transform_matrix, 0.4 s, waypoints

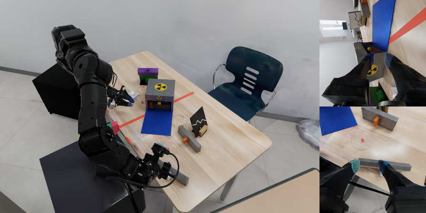R 143 -339 81, 69 36 -62, 46 -89 0, 42. L 210 60 78, 61 -68 -41, -32 26 -91, 22. Camera -124 -718 825, 41 61 -68, 83 -56 0
right matrix: 0.553 0.463 0.693 0.143 0.289 -0.887 0.361 -0.339 0.782 0.001 -0.624 0.081; gripper: 0.042
left matrix: -0.729 -0.316 0.608 0.210 -0.682 0.263 -0.682 0.060 0.056 -0.912 -0.407 0.078; gripper: 0.022

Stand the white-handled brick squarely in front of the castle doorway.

right matrix: 0.656 0.351 0.669 0.109 0.253 -0.936 0.244 -0.400 0.712 0.009 -0.702 0.061; gripper: 0.043
left matrix: -0.729 -0.316 0.607 0.209 -0.682 0.263 -0.682 0.060 0.056 -0.912 -0.407 0.078
